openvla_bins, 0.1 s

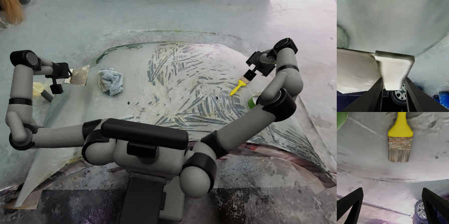R 461 -224 903, 20 16 97, -71 -65 26, 75. L -511 -190 878, 2 1 100, -100 6 2, 28. Base. Camera 1797, 3 -43 -90

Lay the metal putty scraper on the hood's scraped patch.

128 128 128 128 128 128 212 148 130 127 128 130 134 0 128 128 128
